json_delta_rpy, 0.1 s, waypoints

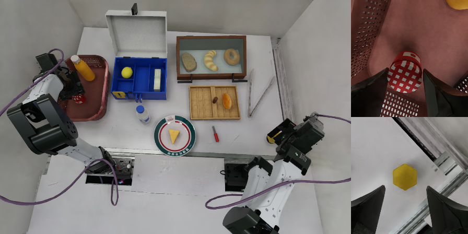R 149 -435 107, 51 -50 -70, -70 -72 0, 66. L 318 503 77, 35 29 -89, 49 -87 -9, 50. Camera -26 25 839, 31 0 -95, 5 -100 2

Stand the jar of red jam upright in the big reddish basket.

{"right": {"position": {"x": -0.3, "y": 0.1, "z": 0.0}, "rotation": {"roll": -0.2, "pitch": 0.1, "yaw": 0.0}}, "left": {"position": {"x": 9.8, "y": 1.1, "z": -19.5}, "rotation": {"roll": 0.2, "pitch": -2.7, "yaw": -2.0}, "grip": 0.10}}
